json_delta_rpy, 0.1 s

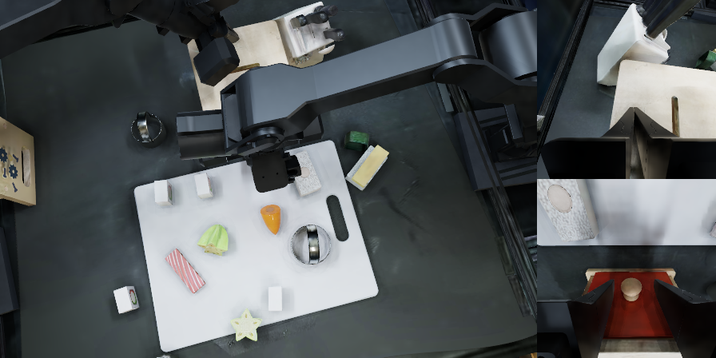R 112 -49 63, 31 0 -95, 0 100 0, 45. L 257 -47 123, 3 -60 -80, -99 -12 5, 0. Camera -119 -11 704, 23 -6 -97, -25 -97 0

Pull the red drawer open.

{"right": {"position": {"x": 0.5, "y": -0.1, "z": -1.4}, "grip": 0.54}, "left": {"position": {"x": -0.2, "y": -0.6, "z": -0.6}}}
